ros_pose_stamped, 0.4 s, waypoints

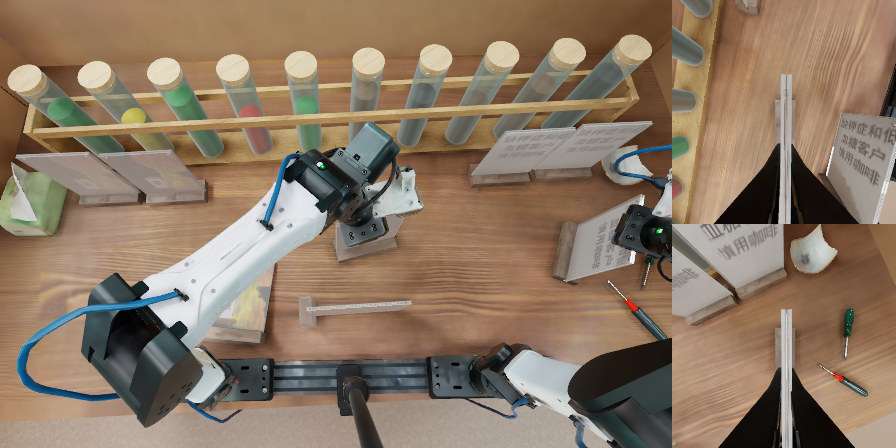R 241 -480 168, 37 -16 -92, -39 -92 0, 6. L 265 -40 169, 9 -36 -93, -97 -24 0, 6. Camera 62 27 786, 31 -1 -95, -2 -100 0
right_pose: {position: {x: 0.2408, y: -0.4801, z: 0.1680}, orientation: {x: 0.959, y: -0.197, z: 0.202, w: 0.040}}
right_gripper: {position: 0.0063}
left_pose: {position: {x: 0.2652, y: -0.0396, z: 0.1694}, orientation: {x: 0.772, y: -0.606, z: 0.151, w: 0.115}}
left_gripper: {position: 0.0059}

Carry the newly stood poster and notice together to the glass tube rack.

right_pose: {position: {x: 0.2438, y: -0.4685, z: 0.1971}, orientation: {x: 0.960, y: -0.195, z: 0.199, w: 0.034}}
right_gripper: {position: 0.0000}
left_pose: {position: {x: 0.2656, y: -0.0400, z: 0.1786}, orientation: {x: 0.772, y: -0.607, z: 0.150, w: 0.115}}
left_gripper: {position: 0.0000}
